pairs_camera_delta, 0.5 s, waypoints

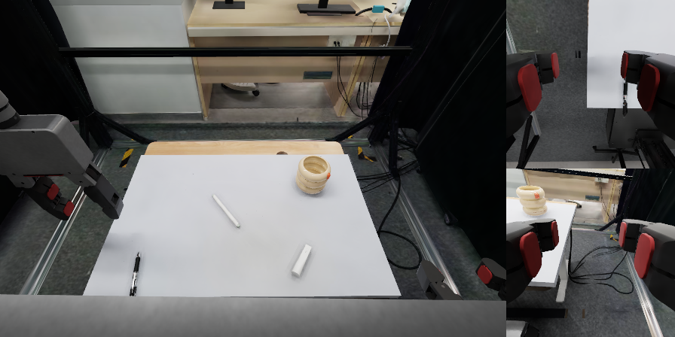R 445 223 527, 2 -49 87, 100 -5 -5, 106. L -423 110 628, 1 66 75, 100 1 -2, 106. Base. Camera 671, 0 -65 -76

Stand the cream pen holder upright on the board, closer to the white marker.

R: position x=+0 y=+0 z=+0 | L: position x=+0 y=+0 z=+0 rotation rx=-0.1 ry=+0.0 rz=+0.0 | base forward=+24 left=-6 turn_left=+0.0
